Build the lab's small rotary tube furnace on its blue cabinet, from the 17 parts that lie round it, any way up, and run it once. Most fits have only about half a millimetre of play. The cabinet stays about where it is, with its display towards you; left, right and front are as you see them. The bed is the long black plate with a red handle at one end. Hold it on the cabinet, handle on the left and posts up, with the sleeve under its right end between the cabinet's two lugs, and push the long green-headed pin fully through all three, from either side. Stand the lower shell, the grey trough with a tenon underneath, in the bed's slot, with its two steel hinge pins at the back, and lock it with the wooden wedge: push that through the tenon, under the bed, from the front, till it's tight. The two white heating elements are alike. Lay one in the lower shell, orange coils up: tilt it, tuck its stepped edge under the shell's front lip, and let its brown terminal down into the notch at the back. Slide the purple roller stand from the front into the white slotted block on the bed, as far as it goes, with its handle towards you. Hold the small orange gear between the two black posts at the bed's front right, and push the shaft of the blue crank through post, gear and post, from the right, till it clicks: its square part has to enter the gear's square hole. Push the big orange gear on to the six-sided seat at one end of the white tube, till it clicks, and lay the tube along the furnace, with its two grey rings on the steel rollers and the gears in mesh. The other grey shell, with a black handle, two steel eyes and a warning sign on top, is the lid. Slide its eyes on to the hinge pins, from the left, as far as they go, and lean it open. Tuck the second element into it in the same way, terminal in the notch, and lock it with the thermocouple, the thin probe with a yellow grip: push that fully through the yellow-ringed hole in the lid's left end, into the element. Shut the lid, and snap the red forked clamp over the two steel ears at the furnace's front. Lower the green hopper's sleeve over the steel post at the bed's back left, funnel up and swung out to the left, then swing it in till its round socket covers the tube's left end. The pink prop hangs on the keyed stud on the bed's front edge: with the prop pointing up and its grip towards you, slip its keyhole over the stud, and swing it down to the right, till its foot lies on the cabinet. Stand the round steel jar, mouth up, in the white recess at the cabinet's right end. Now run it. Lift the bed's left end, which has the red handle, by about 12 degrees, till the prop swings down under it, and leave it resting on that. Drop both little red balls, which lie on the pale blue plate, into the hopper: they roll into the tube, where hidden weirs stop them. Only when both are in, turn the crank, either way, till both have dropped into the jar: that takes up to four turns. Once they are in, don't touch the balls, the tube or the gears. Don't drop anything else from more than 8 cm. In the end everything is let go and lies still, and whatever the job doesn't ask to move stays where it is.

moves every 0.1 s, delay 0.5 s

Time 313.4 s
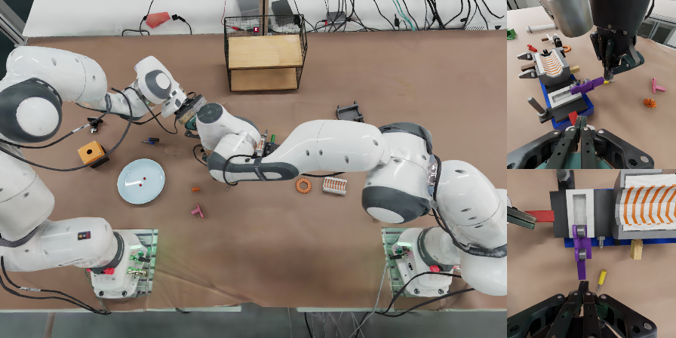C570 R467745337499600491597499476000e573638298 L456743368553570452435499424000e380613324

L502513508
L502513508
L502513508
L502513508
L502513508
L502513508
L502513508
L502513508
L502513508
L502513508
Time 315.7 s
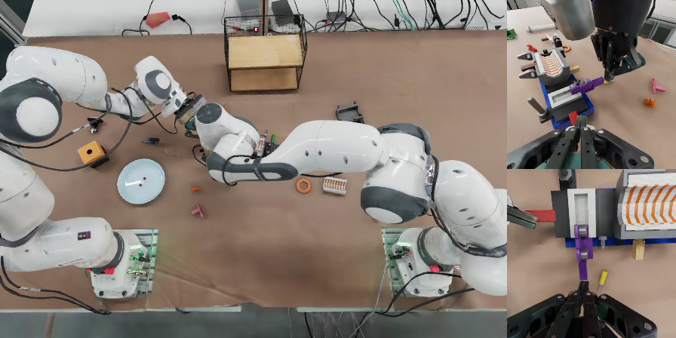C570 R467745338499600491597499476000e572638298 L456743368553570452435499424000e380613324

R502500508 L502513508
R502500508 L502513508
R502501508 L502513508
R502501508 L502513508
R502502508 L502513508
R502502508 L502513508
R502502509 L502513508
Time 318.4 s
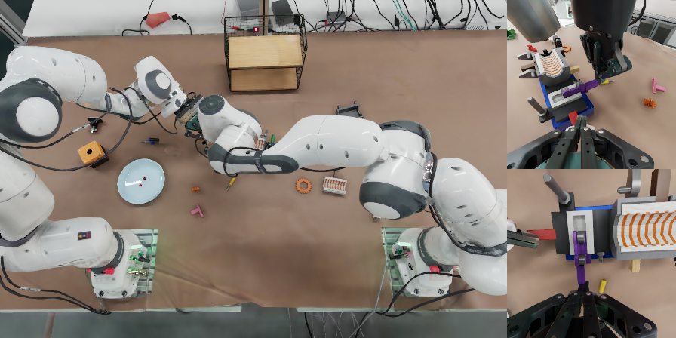C570 R468745344500600491597498474000e573639300 L456743368553570452435499424000e380613324

R500500498 L502513508
R500500498 L502513508
R500500498 L502513508
R500500498 L502513508
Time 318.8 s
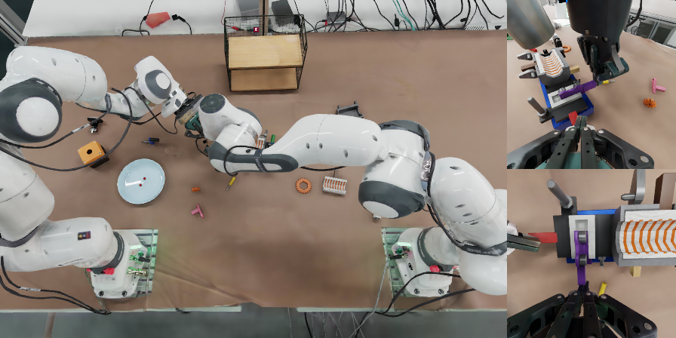C570 R469745345499600492597499476000e573640301 L456743368553570452435499424000e380613324

R500500498 L502513508
R500500498 L502513508
R500500498 L502513508
R500500499 L502513508
R500500500 L502513508
R501500502 L502513508
R501500503 L502513508
R501500504 L502513508
R501499505 L502513508
R501499506 L502513508
R501499507 L502513508
R501500507 L502513508
R501500507 L502513508
R500500507 L502513508
R500500506 L502513508
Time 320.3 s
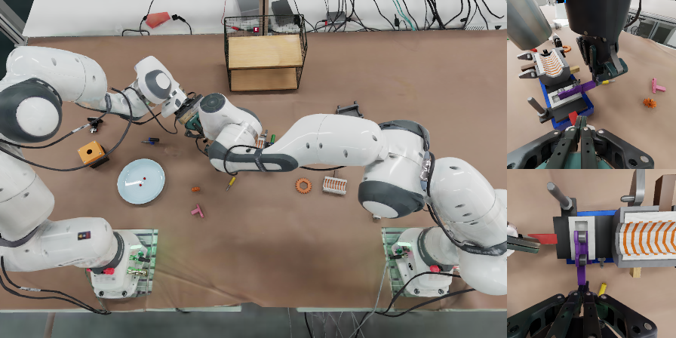C570 R469745346500600492597498476000e573640301 L456743368553570452435499424000e380613324

R499500506 L502513508
R500500507 L502513508
R500500507 L502513508
R500500507 L502513508
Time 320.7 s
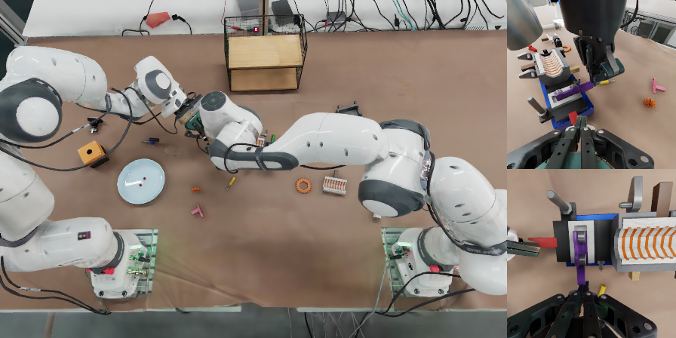C570 R469745347500600492597498476000e573640302 L456743368553570452435499424000e380613324

R500500507 L502513508
R500500507 L502513508
R499501506 L502513508
R499501506 L502513508
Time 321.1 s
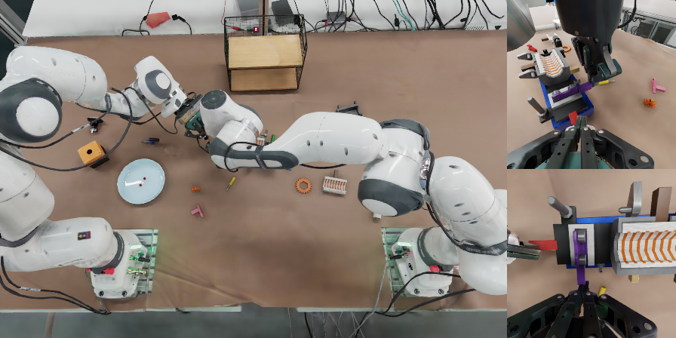C570 R470745348500600492597498476000e573641302 L456743368553570452435499424000e380613324

R499501506 L502513508
R500500506 L502513508
R500500506 L502513508
R500500506 L502513508
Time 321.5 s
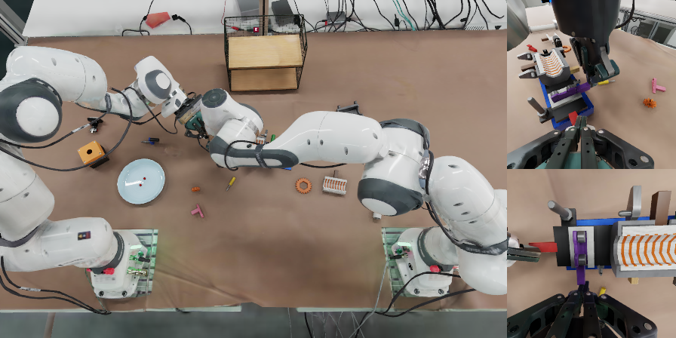C570 R470745349500600491597498476000e573641302 L456743368553570452435499424000e380613324

R500500506 L502513508
R500500506 L502513508
R500500506 L502513508
R500500506 L502513507
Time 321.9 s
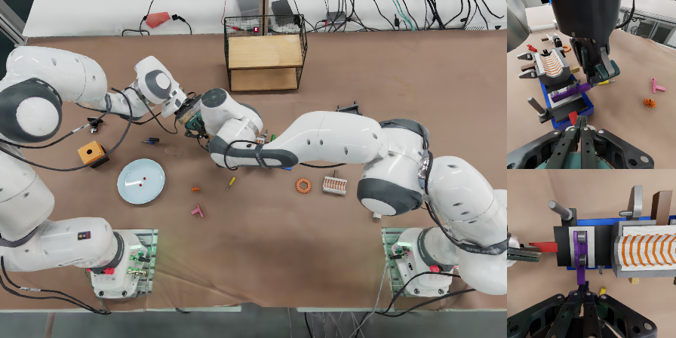C570 R470745349500600491597498476000e573641302 L456743368553570452435499424000e380613324

R500500506 L502513507
R500501506 L502513507
R500501505 L502513506
R500501505 L502513506
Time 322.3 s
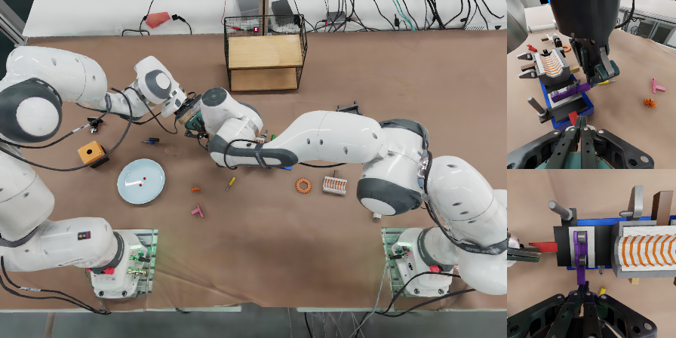C570 R470745349500600490597498476000e573642303 L456743368553570452435499424000e380613324

R500500505 L502513506
R501500504 L502513505
R501500504 L502513505
R501501504 L501513505
R501500504 L501513504
R501500504 L501513504
R501500504 L501513504
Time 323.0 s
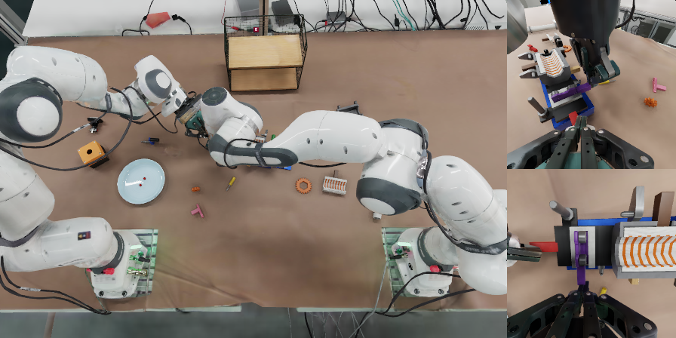C570 R470745349499600490597498476000e573641303 L456743368553570453434499425000e380613324

R501500504 L501513504
R501500504 L501513504
R501500504 L502513504
R499498494 L501504504
R496496484 L501494504
R502484477500499503500 L496480505501498502500
R508471471498497506500 L490466506502496503500
R523462472496496507500 L476464507502493505500
R537456474494495507500 L463466503502491506500
R547454478494495507500 L453472496500491506500
R542465477494496504500 L461480489499493505500
R544470477494496505500 L460486486498492504540
R544474477494496506500 L460490487499492504540
R546475480495495507500 L456492488499491504540
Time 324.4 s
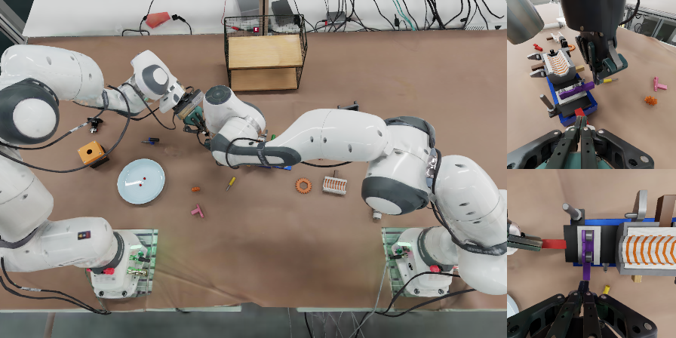C570 R469741349493599491597505478000e576637302 L454739373554572456437500423000e379611322

R539480479496496505500 L466491489500493503533
R542479480496496505540 L465491490500492503520
R543478480495496506540 L463493490501492503509
R546477482495496507540 L457494491502491504500
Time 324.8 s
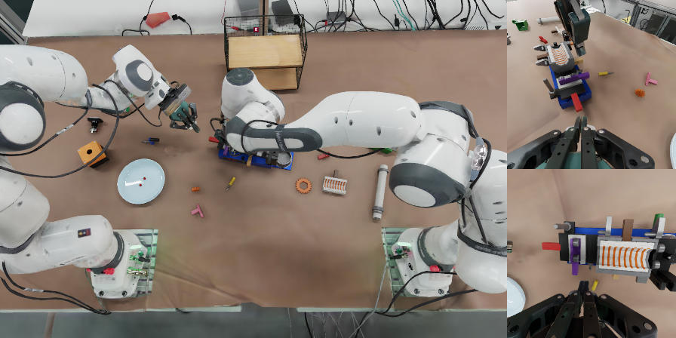C570 R478730352487598487598510481000e585624303 L443736375553576461442499419008e377606316

R539482481496497505540 L466494491502493503500
R541482482496497506534 L464495491502493503500
R542483482496496507521 L463495492502493503500
R546483484496495508508 L457497493503492503500
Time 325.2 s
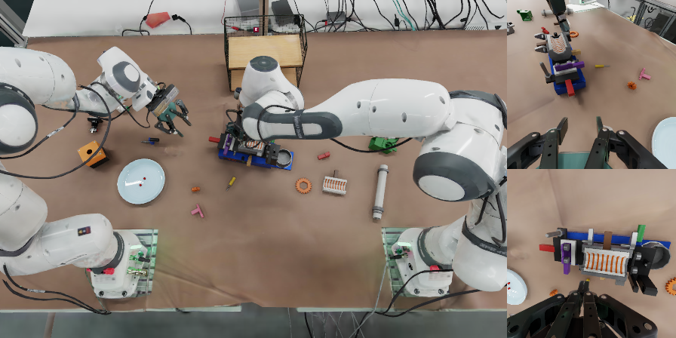C570 R488725355481597484597516485006e593616303 L432736375553577464448496415046e375604313

R538486482497497505500 L466496492502493502500
R540486483497497505500 L465497491502493502500
R541486482497496506500 L463497492502492503500
R545485483496495507500 L458498493503492503500
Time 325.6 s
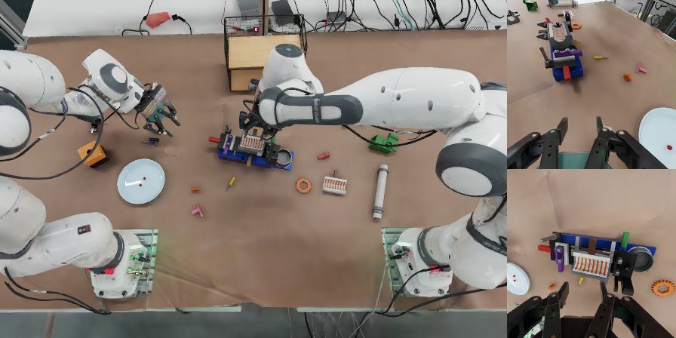C570 R498720359475595480597523487055e601610303 L421737376552579469454496411047e373602311

R538487481496497505500 L467497491502494503500
R540487481496497505500 L466497491502493503500
R541487482496496506500 L464498491502493503500
R545487483495495507500 L459500492503492503500
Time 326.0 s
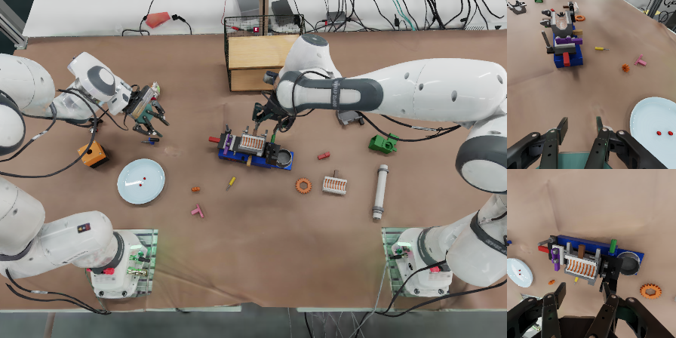C570 R508717363469592478595530490060e608606303 L410738377552581473460496408047e371601309

R537490481496496505500 L467498490502494502500
R538490483496497506500 L467500490502494502500
R539490483496497506500 L466502491502493503500
R543490485495496507500 L462505493502492503500
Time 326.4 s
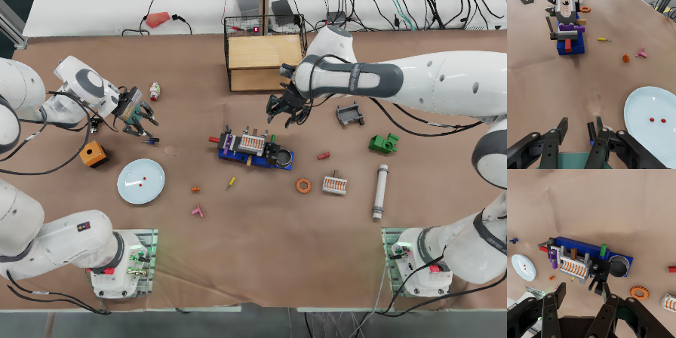C570 R519714368463589476593537492060e614603302 L399740378552583479467496406047e369601308

R535491482496497505500 L471504491502494502500
R536491484496497506500 L482507491502494501500
R536492484496496507500 L491512491501495501500
R540492485496496508500 L497516492501494501500
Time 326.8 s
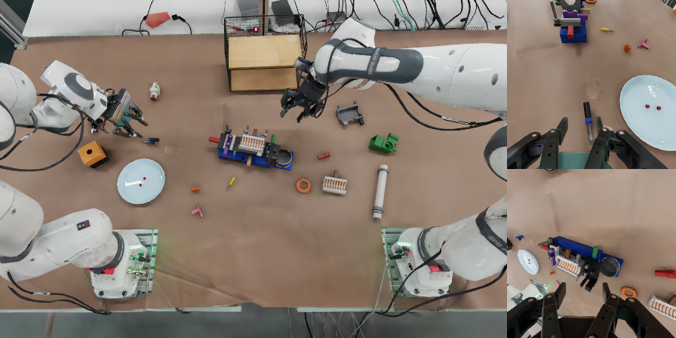C570 R529712372457586473590543495060e619601302 L389742379551584484473497404047e366601307

R531493483496497506500 L500513493501495500500
R532493484496497506500 L504511493501496499500
R530493484496497507500 L508509494501497498500
R530493485496497507500 L510508494501498498500
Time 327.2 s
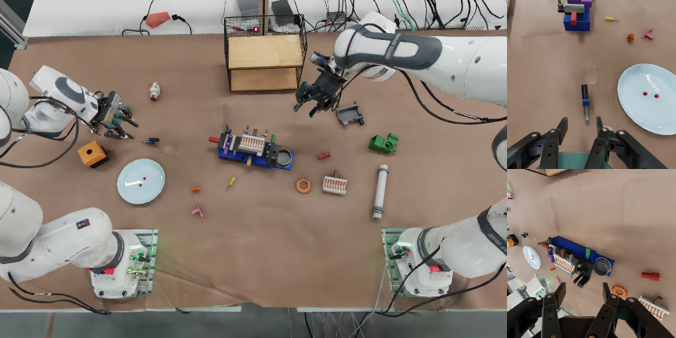C570 R541711376452583470587549497060e623600303 L379745379549586488479499402047e364601307

R525494485496498506500 L510506495
R521495485496498506500 L509503495
R514496484496498505500 L508500496
R510497483496497505500 L507498496
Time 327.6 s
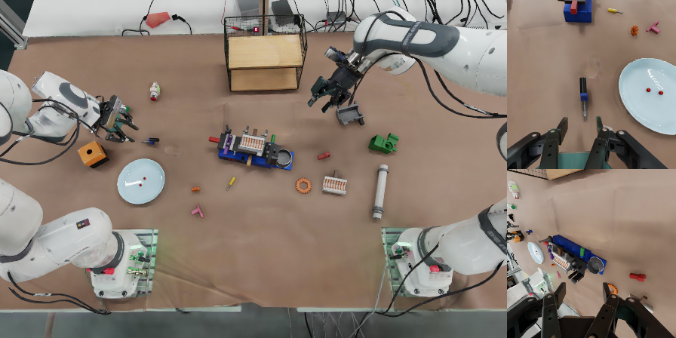C570 R552710380448579468583555499060e626600304 L378749378548587490482498402047e363602309

R507498484496498504500 L507497496
R503499484496498504500 L505497496
R501499485496498503500 L503497495
R500500485496498503500 L501496496
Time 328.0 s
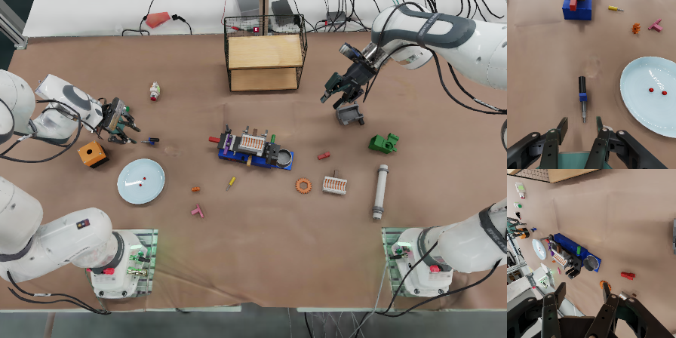C570 R562709382444575466580560500060e629600305 L379752378548587490482498402047e363603310

R499500486495498503500 L499495497
R500501486495498503500 L498495499
R499501486495499503500 L498495499
R496501486496499503500 L499497499
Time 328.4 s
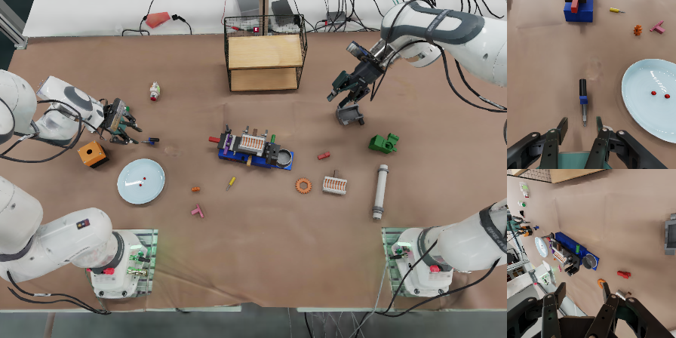C570 R567709383442574466578562501060e631600305 L381752377550586491483499401047e363603310

R494500484496499502500
R492499483496499502500
R491499483496499502500
R491499483496499502500
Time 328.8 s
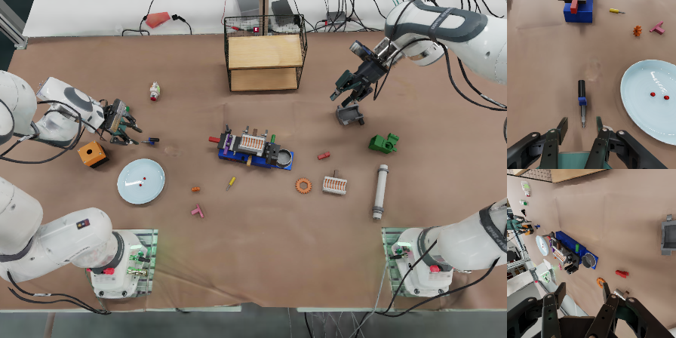C570 R570709384441572465577564502060e632600306 L381752377550586491484500401047e363603310

R493500485497499501500
R494501488
R496501491
R498500494
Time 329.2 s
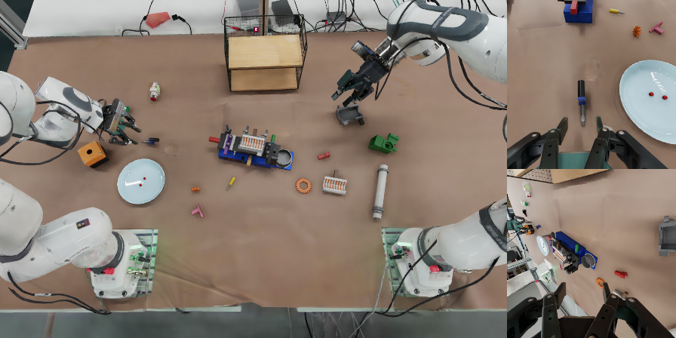C570 R571709384440572465576565502060e632601307 L380751377549587492484500401047e364602309

R500499497
R501498499
R501498500
R501498500
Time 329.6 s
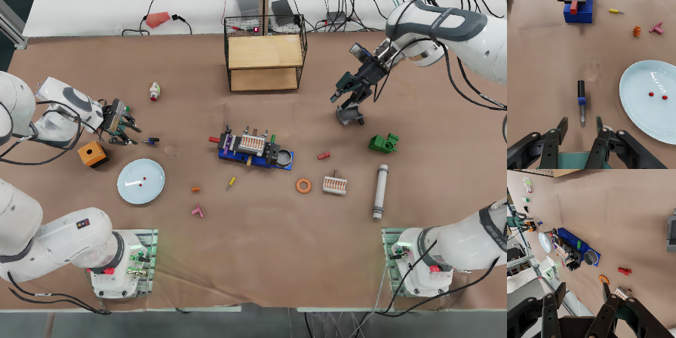C570 R569709381439570462575566501060e632601307 L381751377549587492484500401047e364602309

R501498500
R501498500
R501498500
R501499500
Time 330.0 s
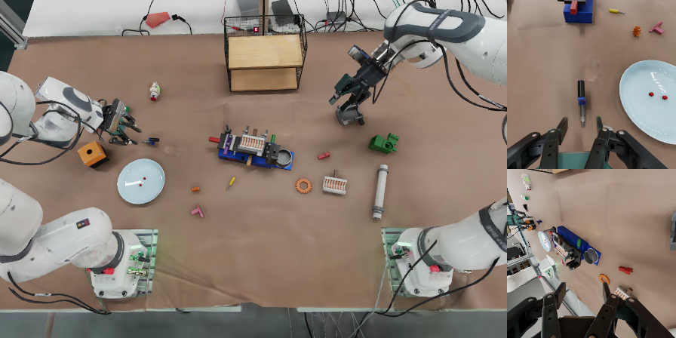C570 R568709380439569461575566501060e632601307 L381751376549587492484500401047e364602309

hold
hold
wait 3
L502505502499498497500
L505510502498496495500
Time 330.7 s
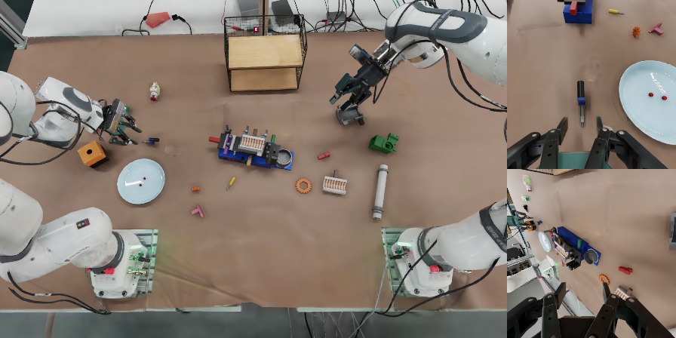C570 R568709380439570462575566501060e632600306 L381751376550586491484500401047e364602309

L507513502499496495500
L509516503499497497500
L510516503
L509515504
L507513505
L505512505
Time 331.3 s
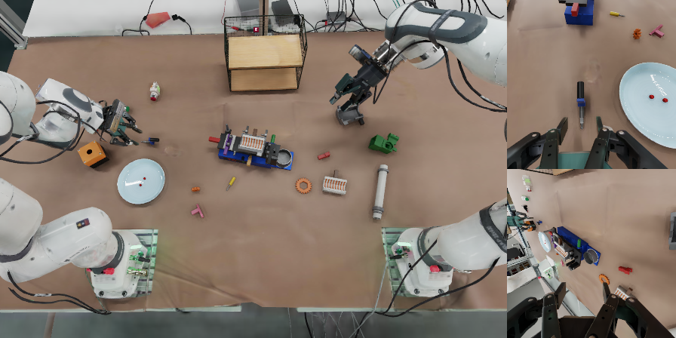C570 R568709380439570462575566501060e632600306 L381752376552585491486499401047e363603310

L505511505
L504509505
L504509505
L503509505
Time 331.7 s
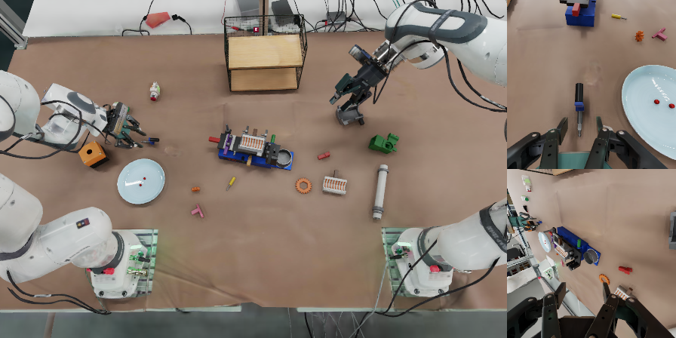C570 R568709380439570462575566500060e632600306 L384756375555583491487497401047e361605313

L503508505
L502507505
L502506505
L501505505e497503503
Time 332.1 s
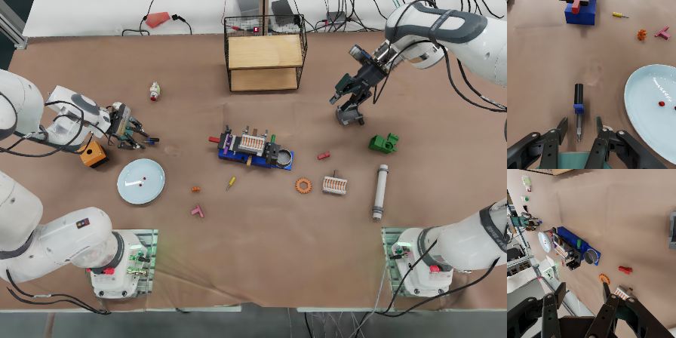C570 R568709380439570462575566500060e632600306 L386759375555583491487497401047e361607315

L501504505e498502502
L500503505
L498503503
L498502502
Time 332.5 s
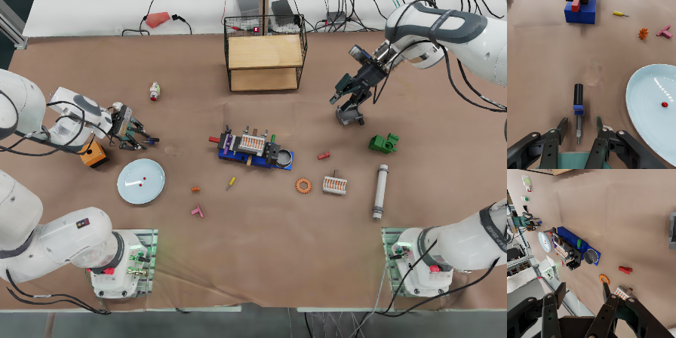C570 R568709380439570462575566500060e632600306 L387760375555583491487497401047e360607316

L499502501
hold
L499501500500500500460
L499501499499500500460
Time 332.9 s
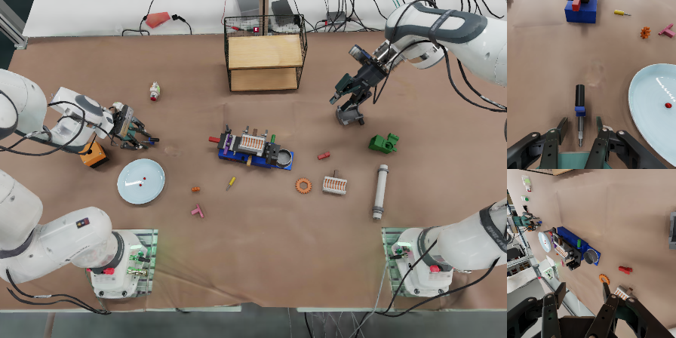C570 R568709380439570462575566500060e632600306 L387761376555583492487498401047e360608316

L499500499499500500460
L499501498499500501470
L500500497499501501485
L500499497499501501490
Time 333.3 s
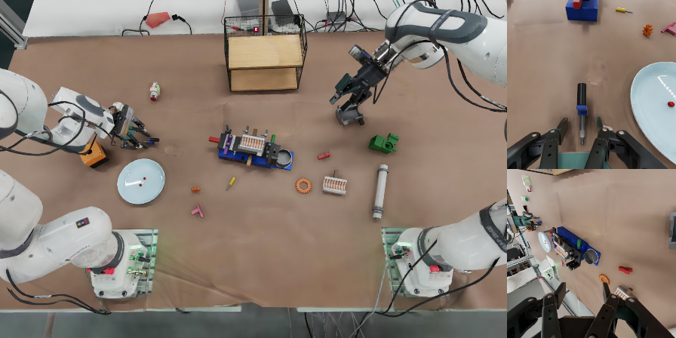C570 R568709380439570462575566500060e632600306 L387761376554584492487499401046e360608316

L499499497499501501490
L499499497499501501490
L499499497
L499499497
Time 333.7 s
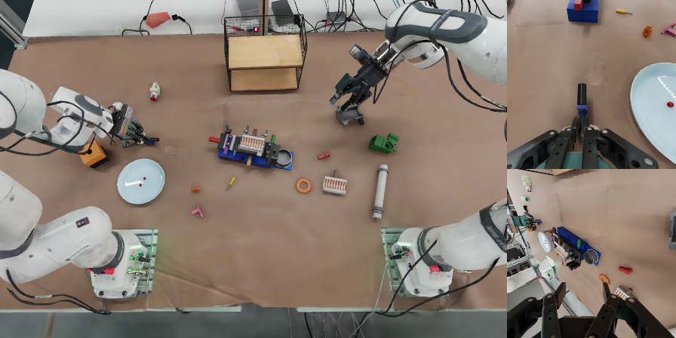C570 R568709380439570462575566500060e632600306 L387760377554584493488499401010e360608316

L499499497
L499499497
L499499497
L500499497
L500499497
L500499497
L500499497
L500499497
L500499498
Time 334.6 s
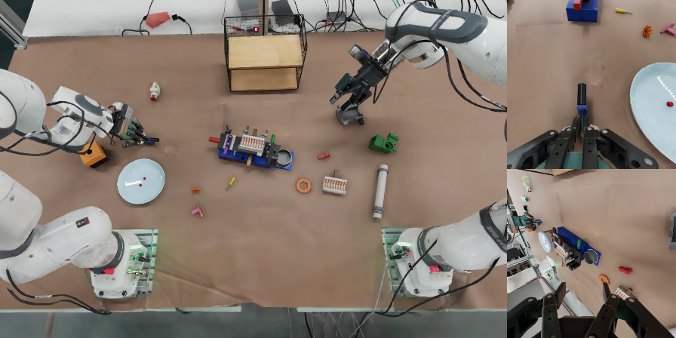C570 R568709380439570462575566500060e632600306 L387760376554584492487499401010e360608316

L500499498
L500499498
L500499498
L500499498
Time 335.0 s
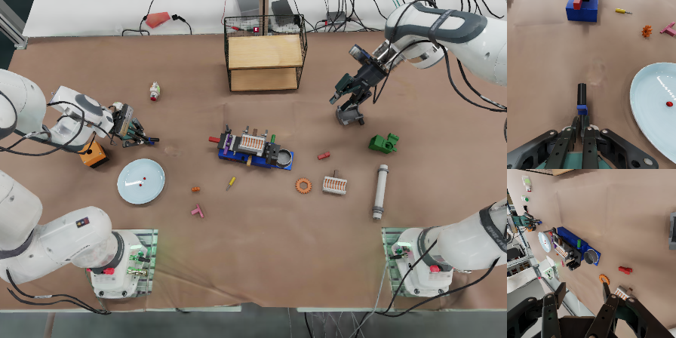C570 R568709380439570462575566500060e632600306 L387760376554584492487499401010e360608316

L500499498
L500499498
hold
hold
hold
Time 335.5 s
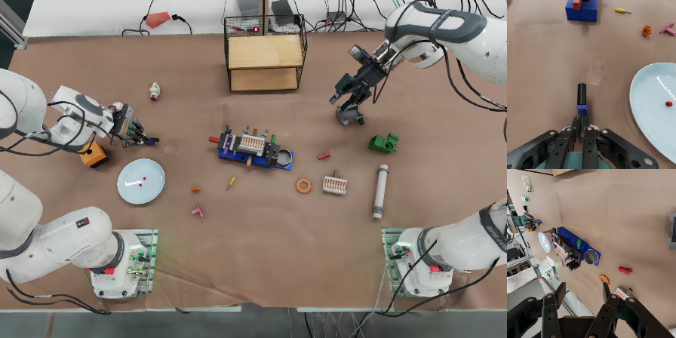C570 R568709380439570462575566500060e632600306 L387760376554584491487498401010e360608316

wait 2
L500499501
L499499502
L499499502
R492496498499501501505 L499488502
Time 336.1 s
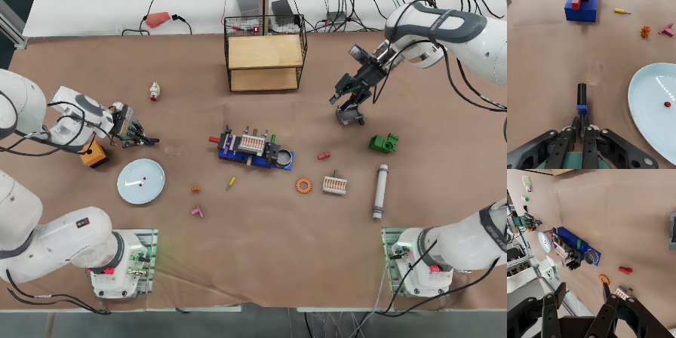C570 R568709380439570462575566500060e632600306 L387760376554584491487498401010e360607316

R484493497499502503505 L500478502
R472486496499504505505 L508466501500500498490
R464481496499505506500 L516458499500501497490
R470483497499504504500 L516464498499501497490
R469481497500504504500 L526469498499501496490
R468479497500505504500 L535474497499501496490
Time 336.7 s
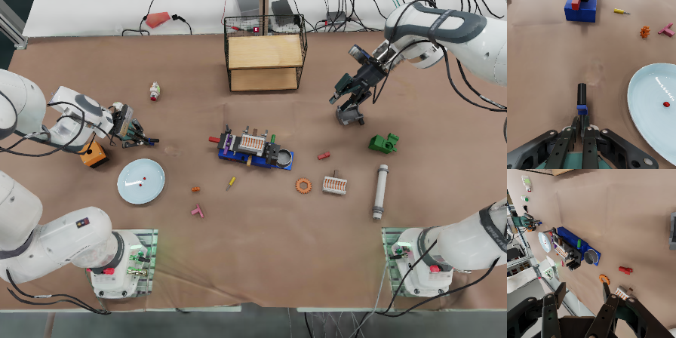C570 R568709380439570462575566500062e632600306 L387759376554584491487498401010e361607315

R465477496500506505500 L543477498499501495490
R473481496501505504500 L537483500499500495490
R473480495501505504500 L539482502499499494490
R471478495501506504500 L541481502500499494490
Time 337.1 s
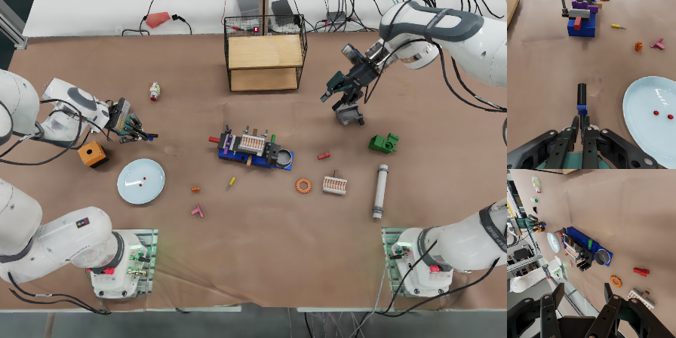C570 R559705379435565462572570496065e631600306 L390749376556582490485498401010e364602309

R467476494500507504500 L546478503500499493490
R474480494501505503500 L538482503500499494490
R473481493501505503500 L539480503500499494490
R471481494500506504500 L541480503499499494490
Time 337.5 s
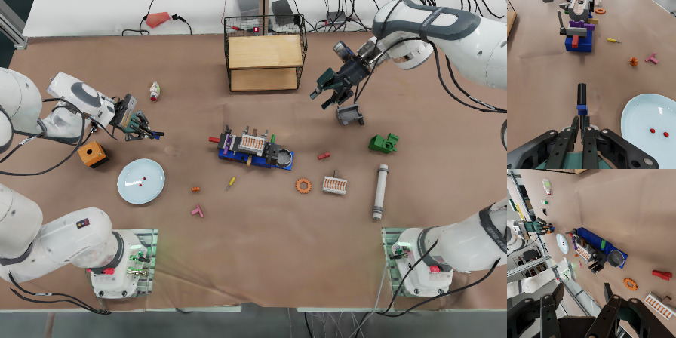C570 R549700378430561463568573493065e629600305 L399743374558581487482497402010e368599305

R466480494500507505500 L546477503499499493490
R474484495500505503500 L538481504500499494490
R473488493500505503500 L540480505500499493490
R470490493500506504500 L542479506500499493490
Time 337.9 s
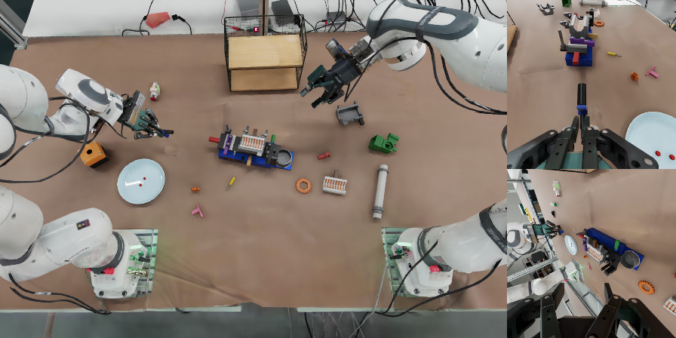C570 R539695377426558465564576489065e628600304 L410738373561578485480496402010e371598304

R465491493500507505500 L548476506499499492490
R473495493500505503500 L540479508500498493490
R479503492500504502500 L542478509500498493490
R483508494500504502500 L544477510500498492490
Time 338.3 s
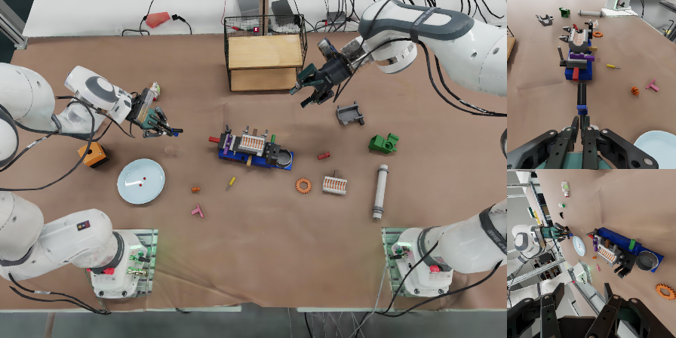C570 R530691376422553466560579486065e626599303 L421734372564575483478496402010e373597302

R483512495500504502500 L549474510499499491490
R487512496501504501500 L542478511499499492490
R489512496502503501500 L543477511499499492490
R490511496 L546476511499499492490
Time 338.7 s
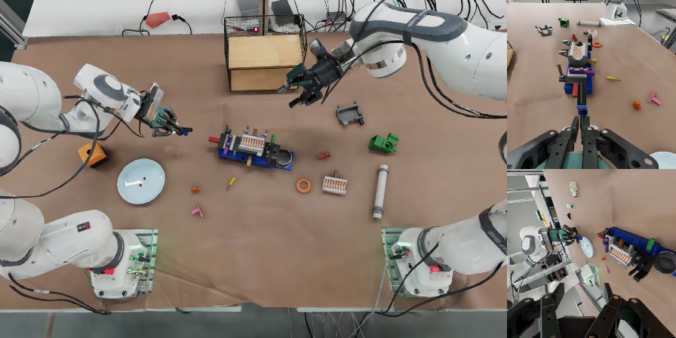C570 R520688374419549469556581483065e624599302 L431729370566572481477495403010e376596300

R491511496 L551474510499499491490
R493510497 L543478511499498492490
R496508498 L545478511499498492490
R499507500 L546477511499499491490
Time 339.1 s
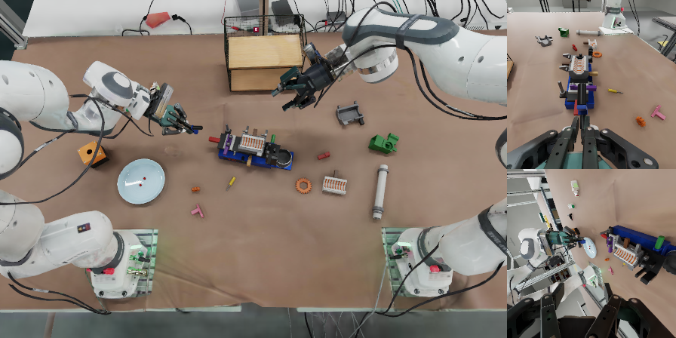C570 R515689373417548470554582480065e623600302 L442725370569569479475495403010e378596300

R500506501503501501500 L551475511499499490490
R500505501503501501500 L544479511499499491490
R500505501503501501500 L546479512498499491490
R501505500 L549479512498498490490
